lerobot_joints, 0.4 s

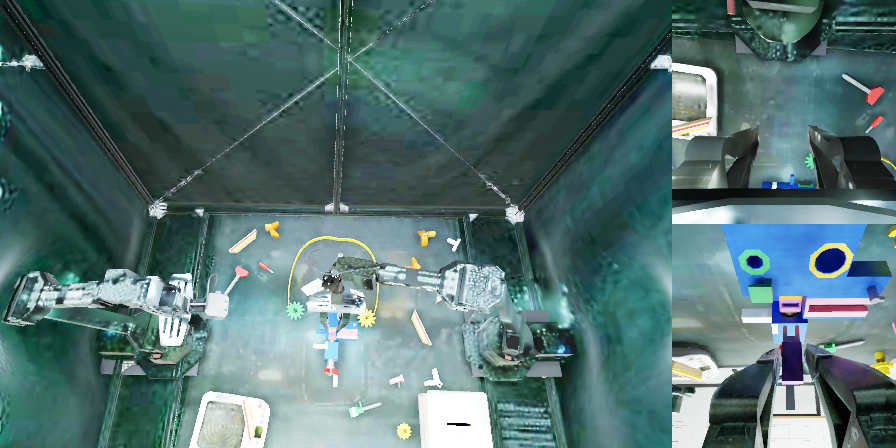R joints -16 27 -9 31 77 68, 18 7 112, -49 5 -87, -3 -100 -4, 15. L joints -3 -44 26 1 102 -4, 1 336 276, 1 -8 -100, 100 2 1, 40. Camera -226 20 1231, 44 -2 -90, 1 -100 2
{"right_j1.pos": -16.1, "right_j2.pos": 27.2, "right_j3.pos": -8.7, "right_j4.pos": 30.7, "right_j5.pos": 77.1, "right_j6.pos": 67.6, "right_grip.pos": 29, "left_j1.pos": -3.1, "left_j2.pos": -43.8, "left_j3.pos": 26.4, "left_j4.pos": 0.8, "left_j5.pos": 102.3, "left_j6.pos": -4.3, "left_grip.pos": 76}

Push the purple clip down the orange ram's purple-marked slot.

{"right_j1.pos": -16.3, "right_j2.pos": 27.6, "right_j3.pos": -6.7, "right_j4.pos": 31.2, "right_j5.pos": 74.5, "right_j6.pos": 66.3, "right_grip.pos": 0, "left_j1.pos": -3.1, "left_j2.pos": -43.8, "left_j3.pos": 26.4, "left_j4.pos": 0.8, "left_j5.pos": 102.3, "left_j6.pos": -4.3, "left_grip.pos": 78}
